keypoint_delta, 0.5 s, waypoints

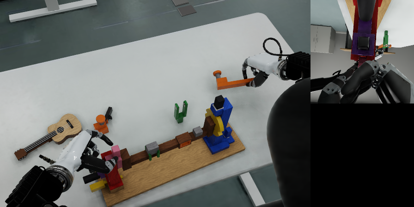R 281 805 653, -57 82 -7, -22 -8 97, 11, tips -46 127 177, -52 164 195, -52 124 145, -72 130 134, -91 136 124. L -96 681 351, 87 36 32, -38 8 92, 33, tips 52 110 185, 55 179 196, 55 125 144, 76 130 135, 96 133 126. Camera 858, 0 82 58, 100 0 0

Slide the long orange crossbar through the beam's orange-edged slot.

R374369424567529500555529470i500500500 L490487506506500496506491484t500500500i500500500
